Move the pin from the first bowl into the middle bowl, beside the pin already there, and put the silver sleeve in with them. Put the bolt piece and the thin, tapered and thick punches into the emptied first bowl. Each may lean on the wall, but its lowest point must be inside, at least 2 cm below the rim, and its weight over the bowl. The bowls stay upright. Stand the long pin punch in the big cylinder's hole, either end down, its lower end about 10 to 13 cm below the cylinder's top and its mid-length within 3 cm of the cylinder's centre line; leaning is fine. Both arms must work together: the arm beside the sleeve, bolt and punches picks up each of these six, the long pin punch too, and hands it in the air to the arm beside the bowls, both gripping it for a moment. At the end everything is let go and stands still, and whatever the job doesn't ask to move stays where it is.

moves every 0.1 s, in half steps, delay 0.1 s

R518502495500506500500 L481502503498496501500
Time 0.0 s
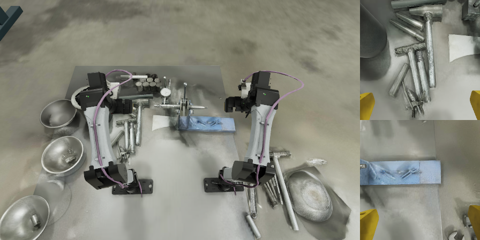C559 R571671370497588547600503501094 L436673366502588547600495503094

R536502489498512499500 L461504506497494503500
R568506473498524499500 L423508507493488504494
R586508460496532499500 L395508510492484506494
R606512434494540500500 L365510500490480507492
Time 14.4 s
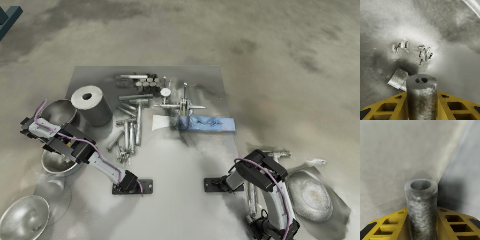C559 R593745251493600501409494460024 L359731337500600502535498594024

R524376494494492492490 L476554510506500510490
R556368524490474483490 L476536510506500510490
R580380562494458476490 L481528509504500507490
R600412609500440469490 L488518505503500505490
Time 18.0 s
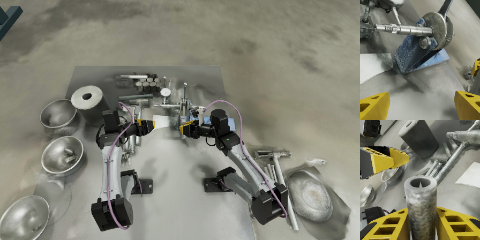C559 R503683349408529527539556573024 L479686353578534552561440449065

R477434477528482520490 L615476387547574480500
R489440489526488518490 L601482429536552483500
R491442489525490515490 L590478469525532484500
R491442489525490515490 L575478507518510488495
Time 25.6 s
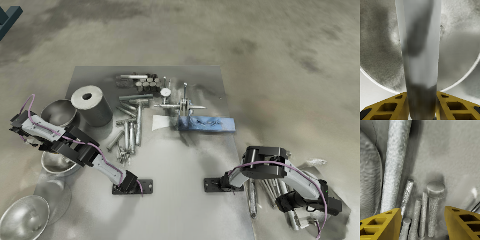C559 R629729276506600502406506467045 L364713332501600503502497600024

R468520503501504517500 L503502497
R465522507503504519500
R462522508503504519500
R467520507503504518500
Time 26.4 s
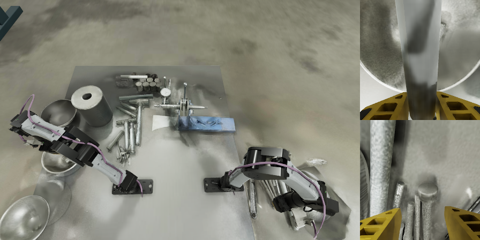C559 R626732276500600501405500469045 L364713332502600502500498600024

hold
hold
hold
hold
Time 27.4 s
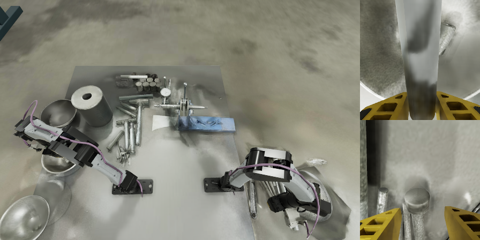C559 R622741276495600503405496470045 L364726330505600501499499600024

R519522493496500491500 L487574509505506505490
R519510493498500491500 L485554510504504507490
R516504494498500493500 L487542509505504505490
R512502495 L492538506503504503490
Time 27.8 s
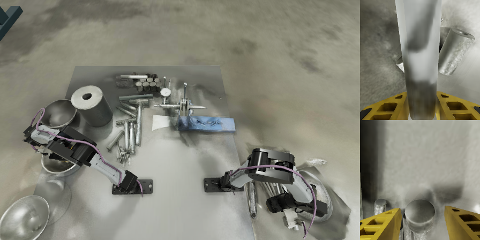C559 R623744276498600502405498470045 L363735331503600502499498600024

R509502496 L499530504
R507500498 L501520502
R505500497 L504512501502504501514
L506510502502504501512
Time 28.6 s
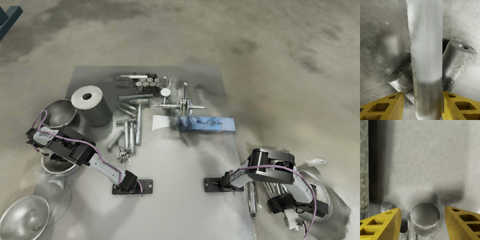C559 R625744275500600501404500471045 L362739331502600503501497600035

L507502498
L507500498
L507500498
L507500498
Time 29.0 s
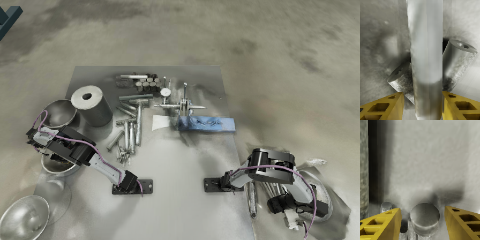C559 R625744275500600501404500471045 L362739331501600503501497600035

L506500500
L506500500
L504500499
L504500499
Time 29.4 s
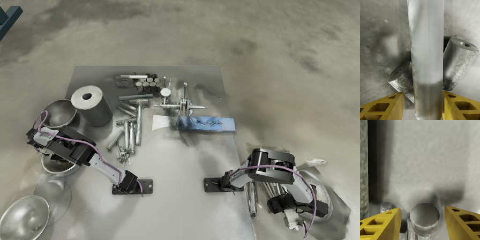C559 R625744275500600501404500470045 L362739331502600503502497600035

hold
hold
hold
hold
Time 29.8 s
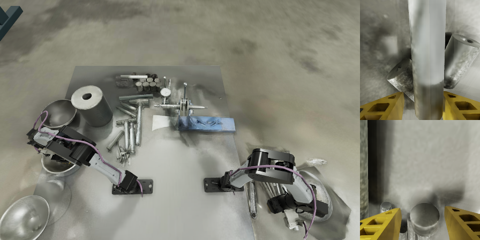C559 R625744275500600501404500470045 L363739331503600503502497600035

R500500500500500500460
R500500500500500500460
R500500500500500500474
R501500502500500500474
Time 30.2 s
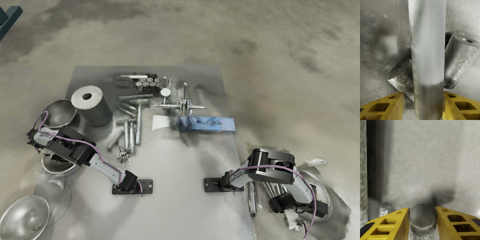C559 R624744275499600501404500470027 L363739331503600503502497600035

R501500502500500500474
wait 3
R500480500 L498484501
R500460500 L498470501
R504420507501496498490 L498442501
R513384512502492494490 L495416503
R524366548503474482490 L502396515505504505500
R523370589508458477490 L513384527509508507500
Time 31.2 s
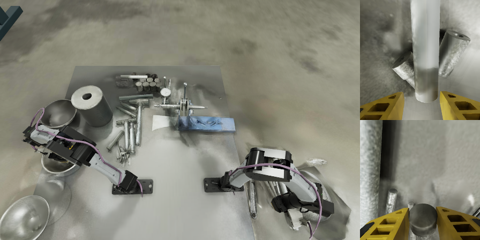C559 R626734276500600501405500469027 L363732331504600503502497600035

R511400638514436473490 L541398555519518507500
R506422664521424471490 L562414582527528508500
R497434674524416465490 L585432605536538506505
R488442675525414463490 L595448612542542506505
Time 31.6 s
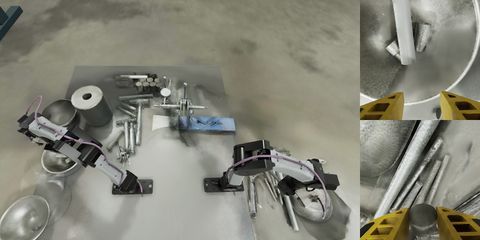C559 R629719297513599508422515439027 L367716338498599511510489599036

R472446675529412463490 L602458610545544504506
R464444673532412461490 L600458609548546507500
R453442668534412460490 L601452605551548510500
R443438667539410459490 L602448601556550509500
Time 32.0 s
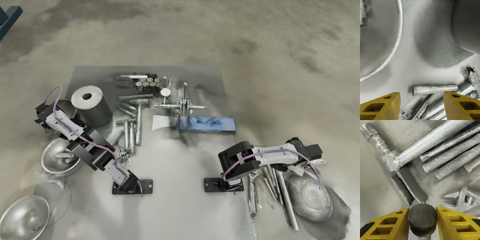C559 R622713325518595527461532414027 L386709353503596528531472591042

R427436658542410462490 L609448593556550507505
R414434652544410462490 L615448586556552507505
R398432642547410465490 L624448576557554506505
R386428634551410467490 L627446567557556506500
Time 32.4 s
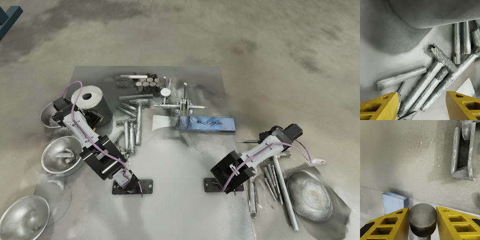C559 R605707351509585552516550415027 L408702365512586550555452569048

R371424618554410470490 L630444555557558504505
R361422609558410473490 L633444546560560502500
R350418591560410477490 L636444532560560500500
R343416578562410480490 L640444521561562498500
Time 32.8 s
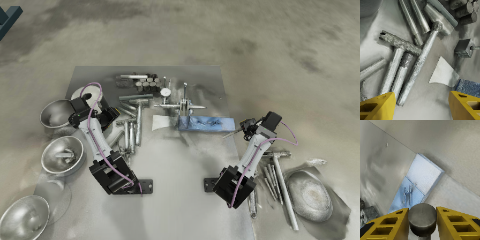C559 R581701366488574567556561443027 L430696369528573563570440539052

R335414555563410484490 L641442508561564496505
R328412541566410487490 L642444498561566496505
R327410518566410494490 L640446481560568494506
R325410503567410498490 L638448468560568492500
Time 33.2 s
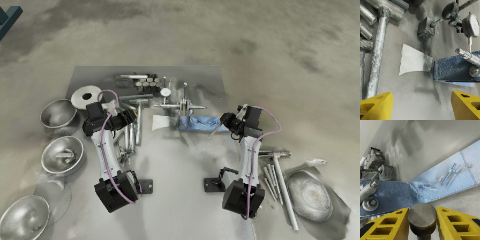C559 R557696371462562568574565482027 L451691366547559566574433506058

R327408480568412502490 L632450452561570490500
R327406464569412507490 L629454439561572490500
R336404441569412513490 L622458426561572488505
R342402427568412517490 L617460415562574486505
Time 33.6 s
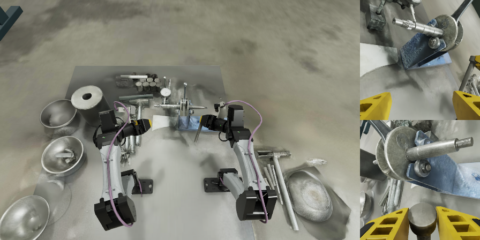C559 R525689364429547552568564536027 L474687354573539556564433462062

R363406418565420520490 L606468409560574486506
R381410415560426523490 L601472406558572485500
R414418428552442523490 L589478436549556487500
R437424443545454523490 L581482464538540490500
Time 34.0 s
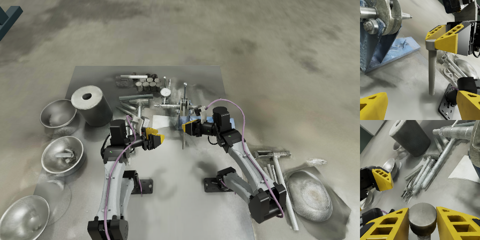C559 R507684352412536530546559566027 L489686339590525537544442432068

R464432467536472520490 L569478499527520491500
R480440482531484517490 L563474520523506492500
R488446490527490516490 L553476534519496491493
R491450493523492515490 L547480540515492492493
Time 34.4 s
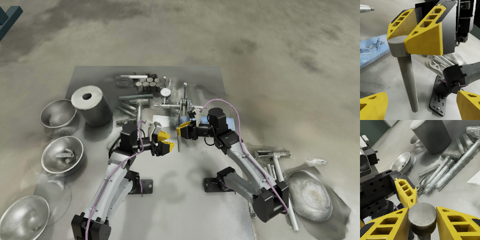C559 R502681347407530521535555575027 L502687334595520522530447420065

R491452493523492513490 L539480538512490493489
R492452492521492512490 L536478533515492492492
R493456494520492512490 L524476525515494492500
R495464496516494511490 L513476520515494492500
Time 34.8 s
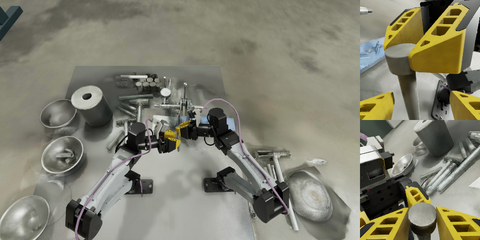C559 R501679346406527521532553578027 L507688337595520524532447421054

R498474501510498507490 L506476514513496491500
R499484504507500504490 L506478508512498493500
R501490502 L507480506510500493500
R501496502 L507480504510502493500
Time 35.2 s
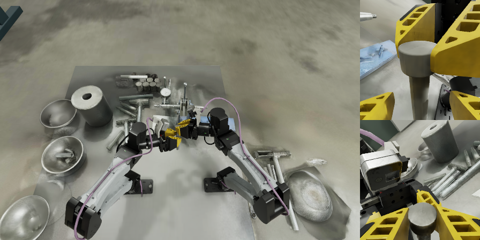C559 R501676346405522520529550582027 L507687339594519527534448421054

L505482504510502494500
L504486501507502496500
L504490501505502497500
L502494499
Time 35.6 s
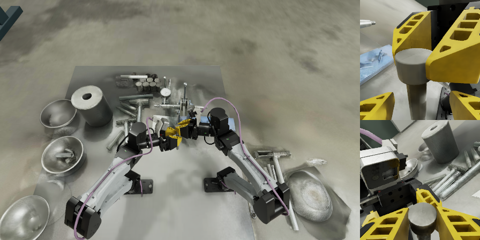C559 R501676345404522520528550582027 L507685340595516528532450419054

hold
hold
hold
hold
L500502500500500500460
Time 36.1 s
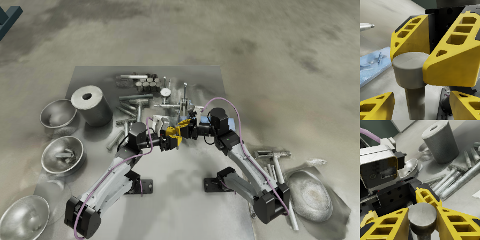C559 R501675345404522520528549582027 L508684340595515528532451419054

L499502502500500500460
L499502502500500500465
R501502504 L503500497500504500476
R499504504 L503500497500504500476
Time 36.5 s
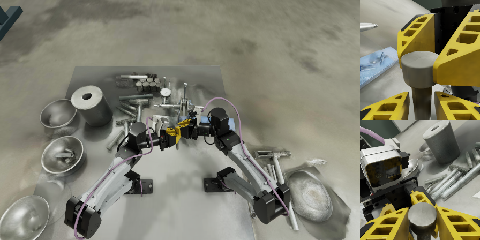C559 R501675345404522519528549582027 L507685340594516529533451419024

R501502504 L503498497500504500476
R501502504 L503500497
R501502504 L503500497
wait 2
L501498496
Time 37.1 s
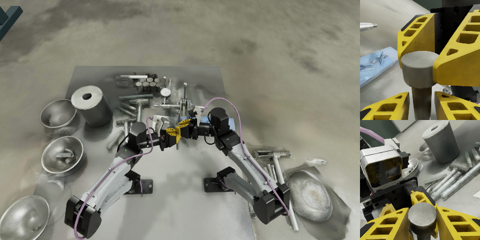C559 R501675345404522519528550582027 L508685340594516529533451419024

L501500496
R499500504498500499516 L501498496
R499500504500500500516 L501498496
R518498501498502499514 L501498496
R539504494 L499492502
R573520512480520497500 L481486503506496500490
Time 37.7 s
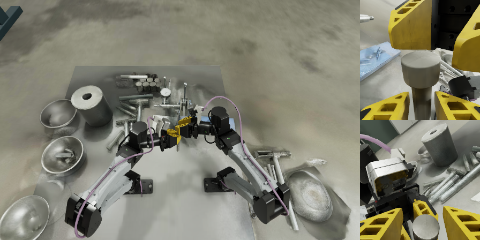C559 R502673347405521522530548582042 L508687340595518526531448421024

R594530526466534495500 L463482504506494500490
R613558550444558499482 L436474528503482503490
R620580567429576503482 L421466551500470506490
R634598564420590513490 L407458586497456512490
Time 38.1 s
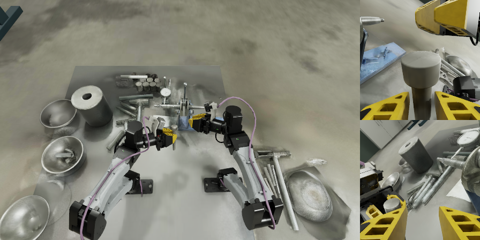C559 R519674357414524545550555566029 L501686343593519532537448423024

R645610561416598518500 L401458607494448515490
R658618542418606527500 L385468619489442518490
R665618528420610532500 L373484620484438518490
R667620503425612537500 L356488607484436520490
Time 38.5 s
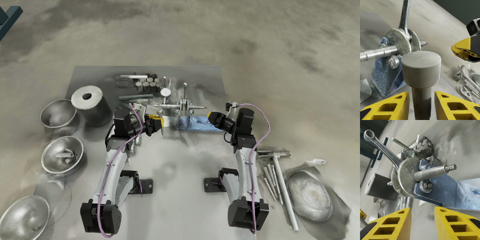C559 R544684369444537574566574513024 L485680361579526555559448439024

R668616485430614541500 L348486597484436520490
R666618457438618545500 L338484581484438520490
R661618437443620548500 L331490571481440522490
R652618412449624550500 L321498552478440521490
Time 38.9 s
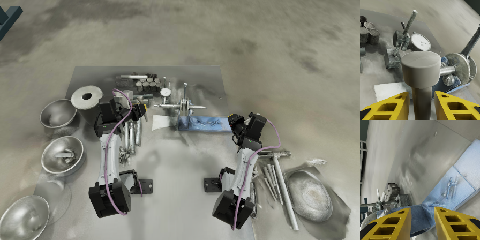C559 R574696369486553584541580456024 L460678377555538574579449468024

R642614394455626550500 L319502538476442518490
R625610373461628551500 L318506518474444518490
R613608357465630550500 L318510505475446516490
R592604337469634550500 L319512487473448515490
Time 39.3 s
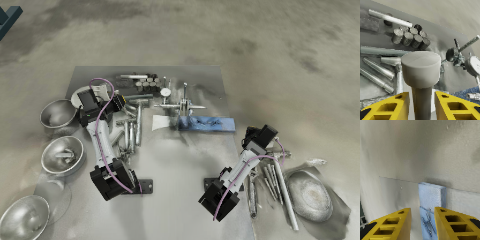C559 R600707354526567569486574434024 L431679385528550582588452499024

R572604325474636547500 L318514474471448513490
R543600323477630544500 L323516459470450510490
R524596326480624540500 L326518445471452508490
R512596362484598533500 L331522428469454506490
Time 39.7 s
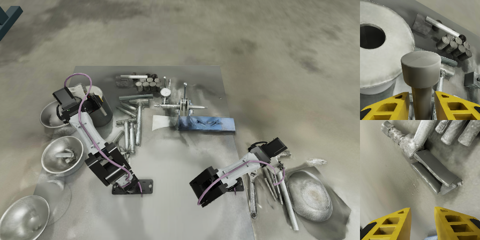C559 R616718326552580531430560463024 L398682381501563578585459533024

R507600394488576528500 L336526417467454505490
R501598436492546523500 L347528403466456503490
R504588464493526517500 L356530393466458501490
R500558479495514509500 L366532379468458497490
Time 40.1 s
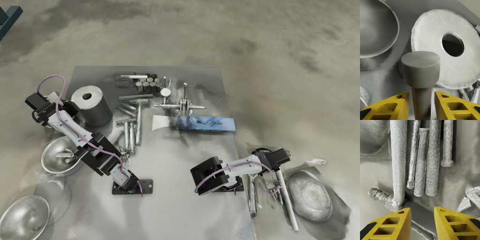C559 R619729314551585513416553484024 L374686370484572568576465555024

R495536488496508505500 L372534371466458495490
R487524488497504503500 L386534360467460493490
R481526486496504507500 L396536352465462490490
R477528487495502511500 L409538342466462488490
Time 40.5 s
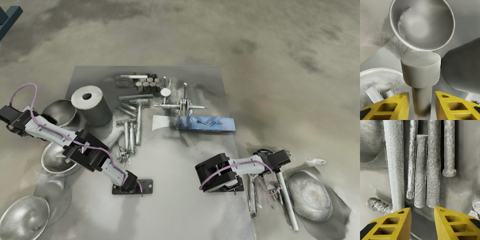C559 R622731314552585512416553487024 L352691351473581553560472574024

R473532486494502513500 L421540337466464486490
R475528487495502511500 L435544330468464483490
R480522490495502509500 L447544325470466481490
R487512494498502506500 L463546321471466479490
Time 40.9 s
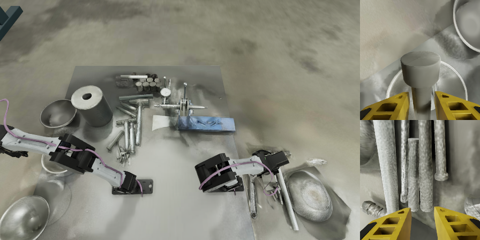C559 R620735312549586510414550487024 L335698323468589534540480589024

R495504496 L474546318471468477490
R496500499 L491546319472468473490
L501546318475468472490
L520548319475470470490
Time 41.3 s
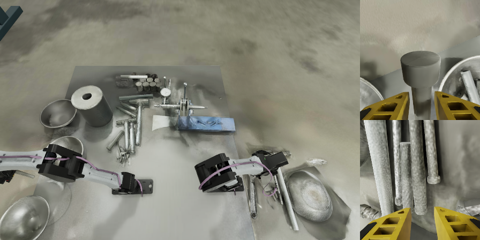C559 R619735312548587509414549488024 L328704294471594519522487597024

L532550318478470467490
L543546338480474467490
L547542353482476468490
L552534390487482471490
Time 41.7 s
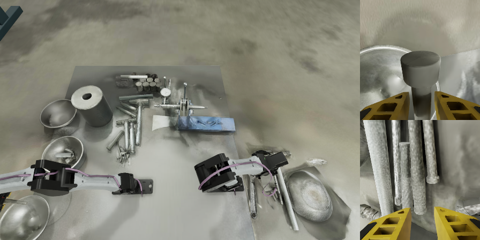C559 R619735312548587509414549488024 L329710270478597508507493600024

L548526418489488474490
L540518453493494479490
L532510476494496484490
L526508489496498486490
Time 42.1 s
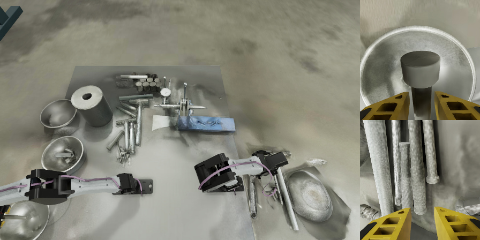C559 R619735312548587509414549488024 L333713258484599504500496600024

L524506490495498488490
L524506490495498488490
L524506490495498488490
L519506491497498489490
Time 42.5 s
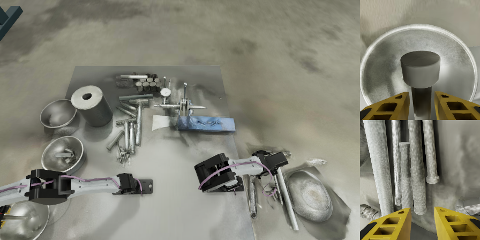C559 R619735312548587509414549488024 L333714258485599503500497600024

L516506494498498491490
L508504494
L504502495
L501502496
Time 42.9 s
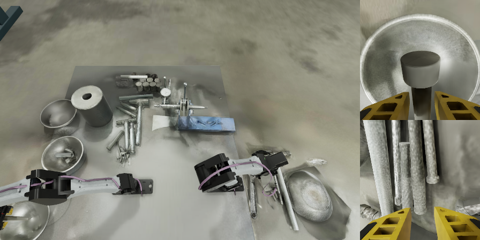C559 R619735312548587509414549488024 L336714257489599502499498600024

hold
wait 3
R507506504498498506500 L496518501
R515512506497496512500 L496536499503500497490
R522518510496496513500 L498572499504500495490
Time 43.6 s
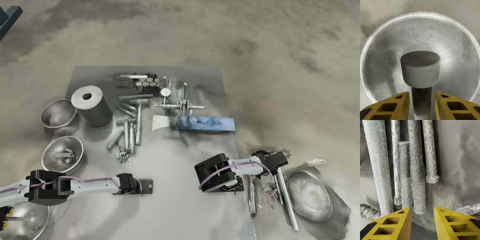C559 R618736312547588509413548487024 L336715257490599502499498600024

R534514514497494512500 L497594497502500494490
R536506512499494502500 L497606497
R538502513499494496500 L492594498499500502490
R531498509500496494500 L485572496498500506490
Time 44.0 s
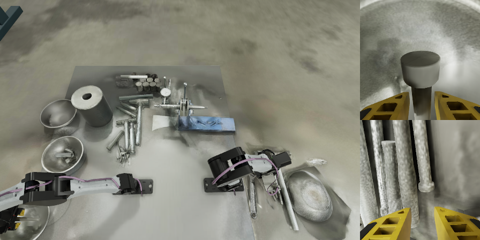C559 R620741313537593507409538485024 L338730257497600504499496600024

R524494505500496494500 L485554494498500508490
R516494502 L485540494498500508490
R512494501 L490540497
R510494501 L496528499
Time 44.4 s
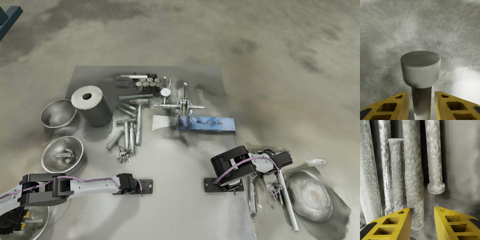C559 R622741314538592508409539485024 L336739256494600503499497600024

R510494501 L498520499
R510494501 L502514501500500500514
R508494500 L503512503500500500512
R508494502 L505512504501500498510
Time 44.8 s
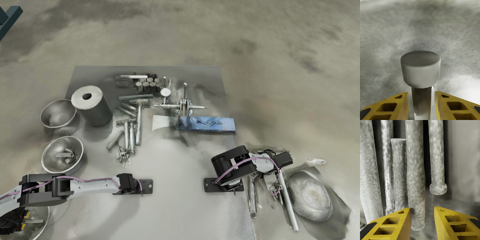C559 R622741314539592508410539483024 L335740256492600503499497600030

R504496501 L509512505
L507508504
L506506502
hold
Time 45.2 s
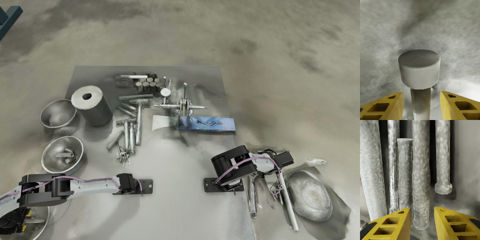C559 R623741314539592508410540483024 L336741256493600503499497600035

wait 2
R504504501
R506506502
R508510502
R508510502
